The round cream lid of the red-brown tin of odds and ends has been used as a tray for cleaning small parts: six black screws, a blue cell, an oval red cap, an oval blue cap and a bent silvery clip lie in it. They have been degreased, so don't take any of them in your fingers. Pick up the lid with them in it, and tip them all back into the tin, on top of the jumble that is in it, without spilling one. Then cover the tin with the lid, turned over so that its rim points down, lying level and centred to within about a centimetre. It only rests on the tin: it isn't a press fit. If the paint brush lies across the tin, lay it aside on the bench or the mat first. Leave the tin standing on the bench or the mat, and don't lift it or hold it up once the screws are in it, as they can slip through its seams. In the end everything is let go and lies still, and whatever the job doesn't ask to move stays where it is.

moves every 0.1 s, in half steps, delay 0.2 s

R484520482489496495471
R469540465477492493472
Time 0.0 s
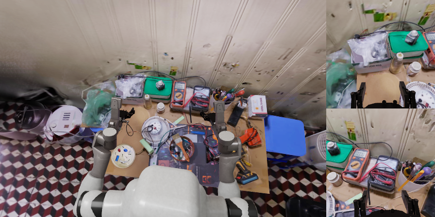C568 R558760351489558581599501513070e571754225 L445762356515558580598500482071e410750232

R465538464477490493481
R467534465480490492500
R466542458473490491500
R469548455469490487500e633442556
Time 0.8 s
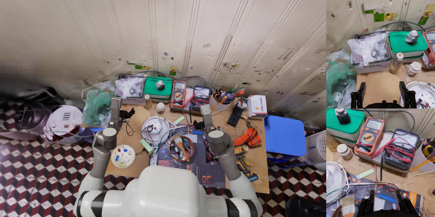C568 R545776337487581557597499524042e593746235 L445762356515558580598500482071e410750232

R468544463474488489500
R468538467478490491500
R468538467480490492500
R462544462475490492500e501482555
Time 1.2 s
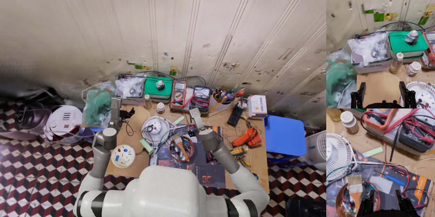C568 R538786327491592538595497532042e597741246 L445762356515558580598500482071e410750232

R464540466477490493500e518462570
R473536471479490489500
R477538471479490489500
R478534474480492490500
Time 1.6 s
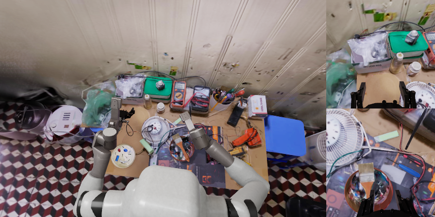C568 R531794319492597522593499538042e598737256 L445762356515558580598500482071e410750232

R486520488490496494500e500464552
R488514493492494494500
R488516488491494496500
R485518485491496496500
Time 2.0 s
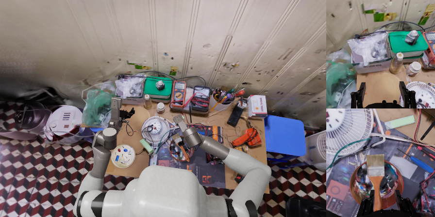C568 R527800314497599510591499542042e598730268 L445762356515558580598500482071e410750232

R486516486491496496500e492476536
R489512491493498497500e495470539
R494508498495498496500
R493508495496498498500
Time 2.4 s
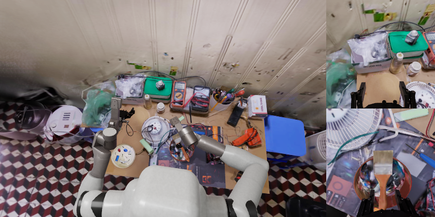C568 R525803311498600504590500544042e596728272 L445762356515558580598500482071e410750232

R492508492496496498500e494478526
R492508492494496498500e493472532
R496504500
R497502503
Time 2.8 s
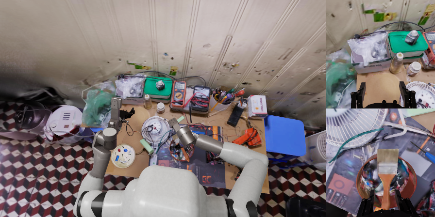C568 R524805309500600500589500546042e595725276 L445762356515558580598500482071e410750232

Re499490508
Re501490509
R503498503
hold
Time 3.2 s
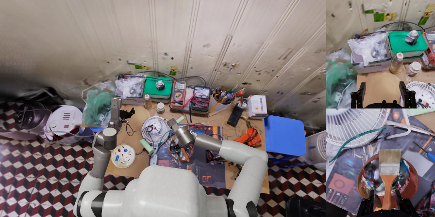C568 R523805309500600500589500546042e594723278 L445762356515558580598500482071e410750232

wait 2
R506510500500502500500
R511518500
R513522499498504499500e504482510
R510518496e504476517
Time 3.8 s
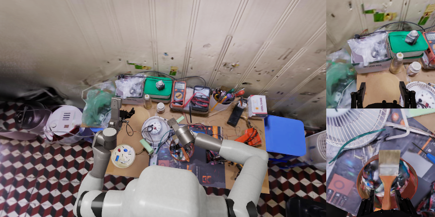C568 R524807309499600500589501545042e595721279 L445762356515558580598500482071e410750232

R511512505
R507512505
R504516502
R500518500e495490511
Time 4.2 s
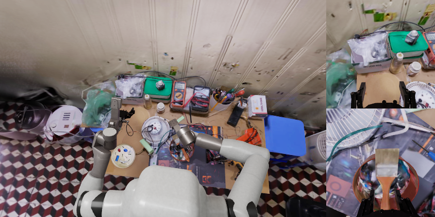C568 R525810310500600500590500544042e595719281 L445762356515558580598500482071e410750232

R499514497e494486515
R501504503
hold
hold
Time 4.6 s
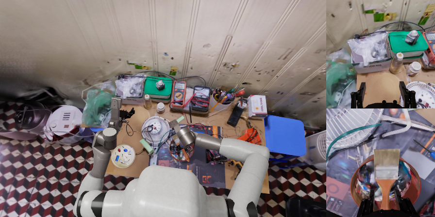C568 R525812309500600499590500544042e594718282 L445762356515558580598500482071e410750232

hold
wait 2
R499500502500500500460 L492524484491510507460
R500500500500500500460 L484550465479520513460
R500500500500500500471 L483538473484514513460
